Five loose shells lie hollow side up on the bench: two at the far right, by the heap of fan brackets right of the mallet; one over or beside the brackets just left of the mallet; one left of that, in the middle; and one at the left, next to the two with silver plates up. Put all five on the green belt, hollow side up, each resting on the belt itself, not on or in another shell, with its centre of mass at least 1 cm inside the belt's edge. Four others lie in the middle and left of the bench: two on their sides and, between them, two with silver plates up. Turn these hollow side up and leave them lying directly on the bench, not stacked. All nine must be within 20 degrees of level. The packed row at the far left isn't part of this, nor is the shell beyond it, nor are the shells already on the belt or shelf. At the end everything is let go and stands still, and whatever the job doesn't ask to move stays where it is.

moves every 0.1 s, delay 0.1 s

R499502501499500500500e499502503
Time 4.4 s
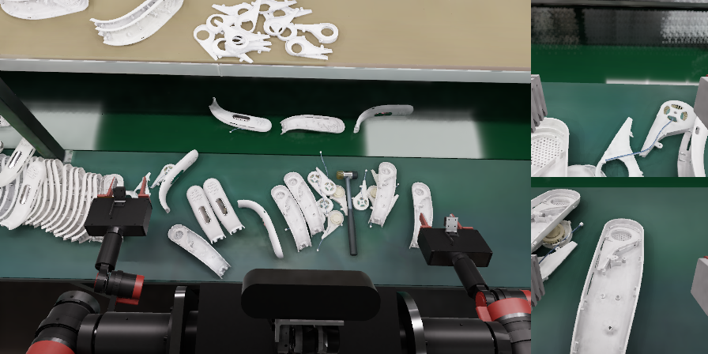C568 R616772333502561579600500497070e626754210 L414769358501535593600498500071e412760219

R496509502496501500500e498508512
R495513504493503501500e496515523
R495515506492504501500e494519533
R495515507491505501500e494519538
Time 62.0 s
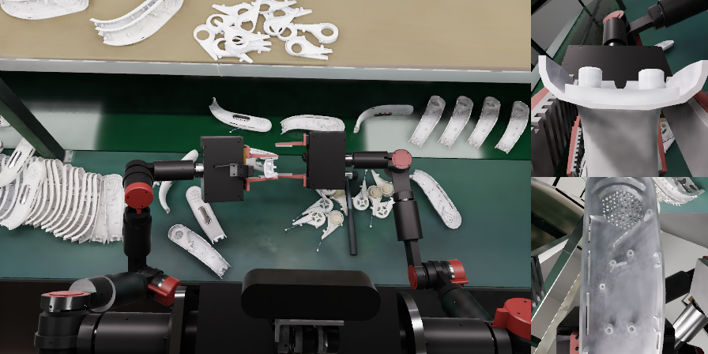C568 R510746362401510504502556417069e597758292 L509726349596524515500554416041e431761292

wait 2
R497498498
R495497496
R494497496
R495497496
R496497497
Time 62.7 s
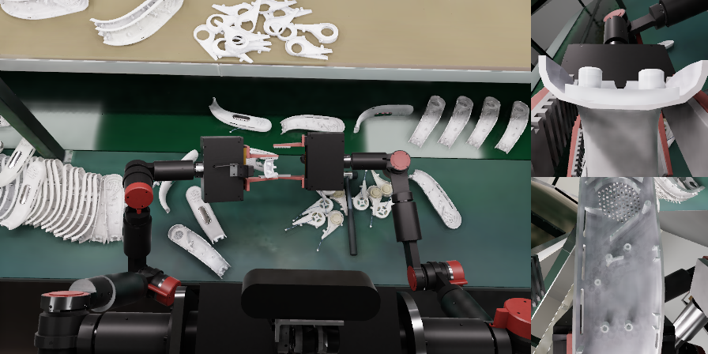C568 R509745360401510504502555417069e596758292 L509726349596524515500554416041e431761292

R496497497499500500500
R496498498
R491494496
R486490493
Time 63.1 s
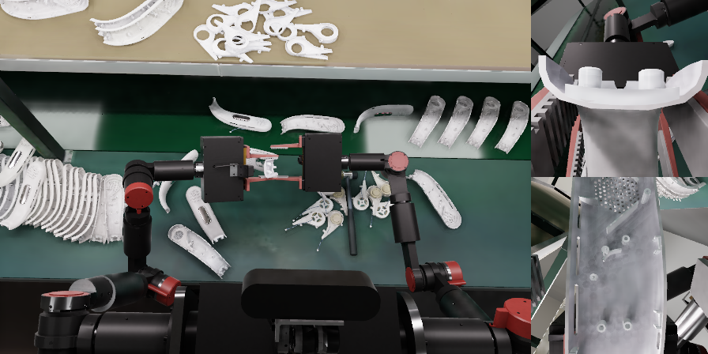C568 R507744359401510504502554416069e595758291 L509726349596524515500554416041e431761292

R490493495500499500460
R497498499500499500460
R500500500500500500460
R500500500500500500460
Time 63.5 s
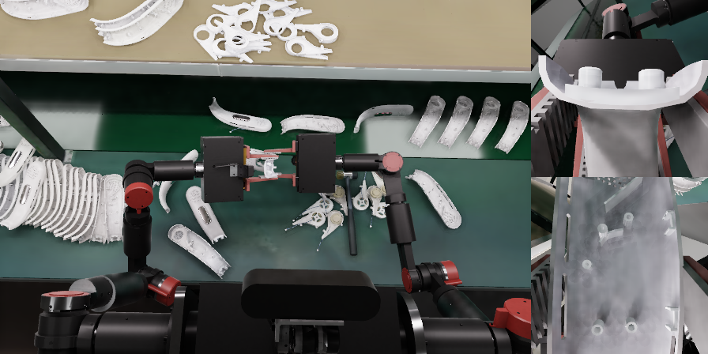C568 R503741358401510503503554416050e593758291 L509726349596524515500553415041e431761292

R500500500500500500460
R500500500500500500460
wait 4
L500500500500500500530
L500500500500500500530
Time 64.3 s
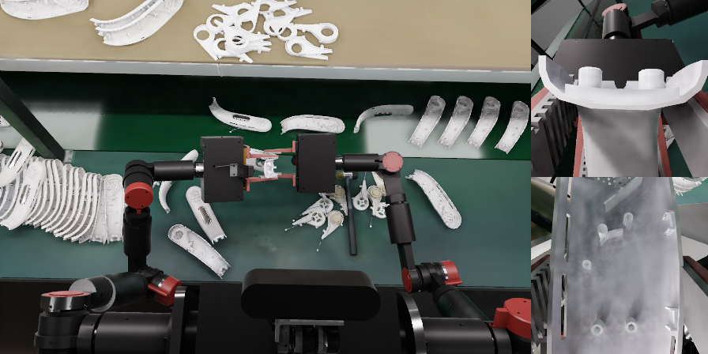C568 R503741358401509503502554416050e593758291 L509726349596524515499553415042e431760292

L500500500499500500526
L500500500499500500514
hold
hold
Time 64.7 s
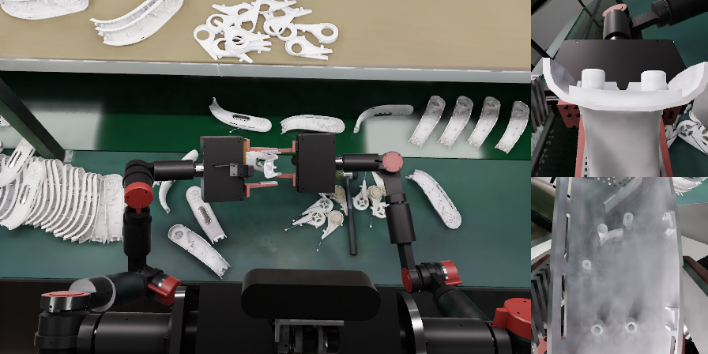C568 R503741358401509503502554416050e593758291 L509726349596524515500554416070e431760292

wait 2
L488492494
L477484489
L468477485
L462473483
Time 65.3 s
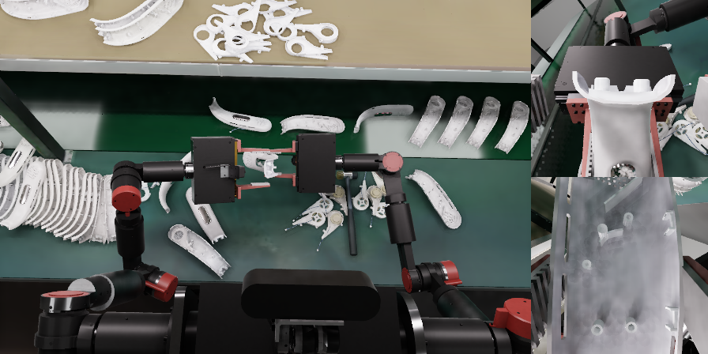C568 R503741358401510503502554416050e593758291 L503721346596524514500553415070e428760293

L477484490
L494496498
hold
hold
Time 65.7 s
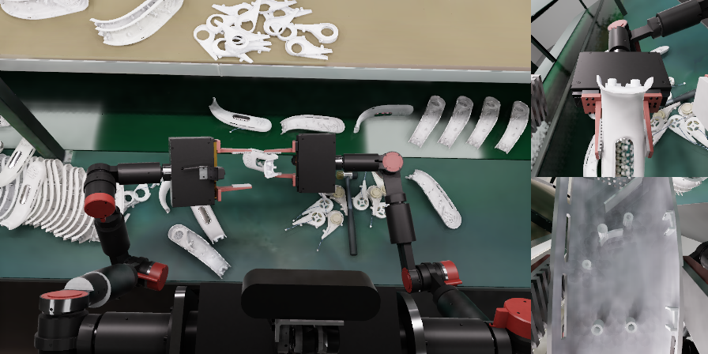C568 R503741358401510503502554416050e593758291 L495715343596524515500553415070e423758297

R496503495504498497490e500500500
R486513480512493490490e498499502
R476527462523486482490e496498503
R472540449534480476490e494496506
R478551446542474471490e493495507
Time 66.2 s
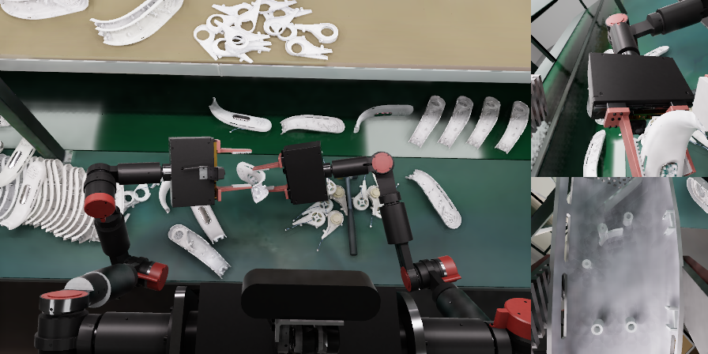C568 R496751346405530494527570434049e592757292 L495715343596524515500553415070e423758297

R490557450547470468490e492493510
R503557462549468467490e492493510
R514551476548467468490e493492510
R520539489546469470490e494492511
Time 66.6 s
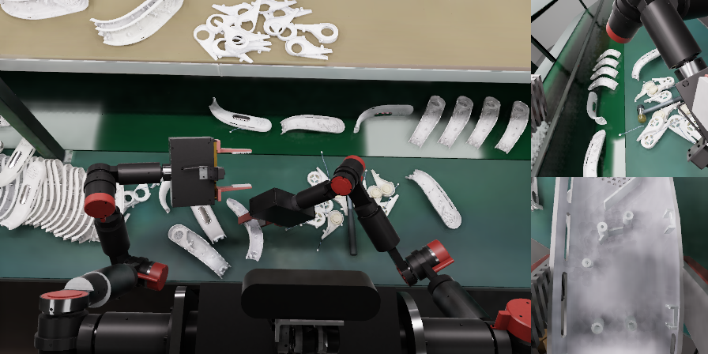C568 R493774328436577494576564509049e589755296 L495715343596524515500553415070e423758297

R522527499542472473490e495493510
R520515506535476477490e495493508
R515506507526483483490e496494506
R509502505515490490490e497496504
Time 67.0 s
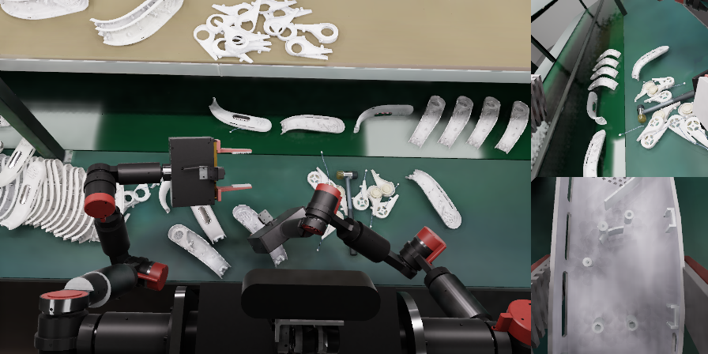C568 R502785327466591524576511564049e587752300 L495715343596524515500553415070e423758297

R503500502505496496490e499498502
hold
hold
hold
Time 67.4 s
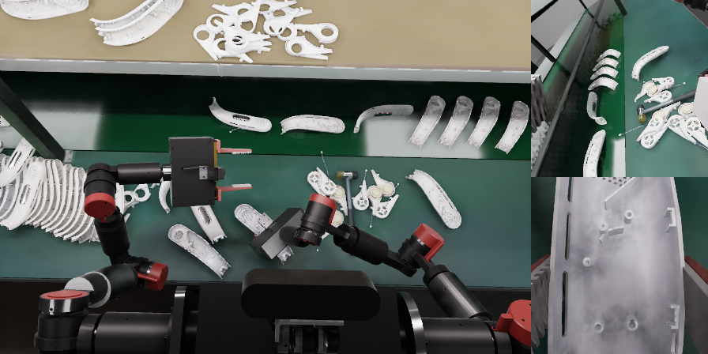C568 R503785327471591530572501569049e587751300 L495715343596524515500553415070e423758297

hold
R500506500
R500512500
R500514500
R501511500
R500507500e499507489
